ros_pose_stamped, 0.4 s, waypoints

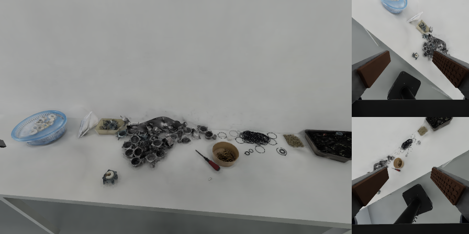R 253 -500 504, 57 7 -82, -50 -77 -41, 75. L 291 489 442, 58 -1 -82, 50 -78 37, 75. Base. Head 0 39. Camera 18 3 798, 77 0 -64, 0 -100 1
right_pose: {position: {x: 0.2534, y: -0.4998, z: 0.5040}, orientation: {x: -0.900, y: 0.315, z: -0.269, w: 0.133}}
right_gripper: {position: 0.0746}
left_pose: {position: {x: 0.2906, y: 0.4892, z: 0.4419}, orientation: {x: 0.900, y: 0.312, z: 0.284, w: 0.105}}
left_gripper: {position: 0.0754}
base: {forward: 0.0000, left: 0.0000, turn_left: 0.000}
head: {pan: 0.000, tilt: 0.685}

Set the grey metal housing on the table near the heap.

right_pose: {position: {x: 0.2532, y: -0.4999, z: 0.5036}, orientation: {x: -0.900, y: 0.315, z: -0.269, w: 0.132}}
left_pose: {position: {x: 0.2905, y: 0.4893, z: 0.4418}, orientation: {x: 0.900, y: 0.312, z: 0.284, w: 0.105}}
base: {forward: 0.0200, left: -0.0023, turn_left: 0.005}
